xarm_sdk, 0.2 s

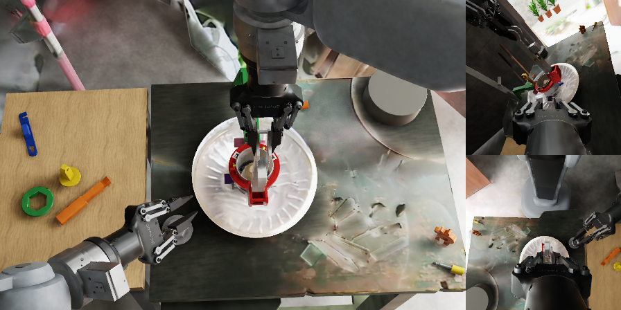R 446 47 248, -23 -2 -97, -11 99 1, 21. L 401 153 119, 66 -56 -49, -72 -31 -62, 26. Camera 92 60 959, 43 4 -90, 8 -100 0
right.set_servo_cartesian([445.7, 46.8, 248.1, 179.6, -13.6, -173.6])
right.set_gripper_position(173)
left.set_servo_cartesian([401.1, 153.2, 119.3, -128.5, -37.8, -104.3])
left.set_gripper_position(215)

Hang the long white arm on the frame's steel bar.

right.set_servo_cartesian([445.9, 45.8, 241.0, 179.7, -13.8, -173.7])
right.set_gripper_position(0)
left.set_servo_cartesian([401.2, 153.4, 119.2, -128.5, -37.8, -104.3])
left.set_gripper_position(214)
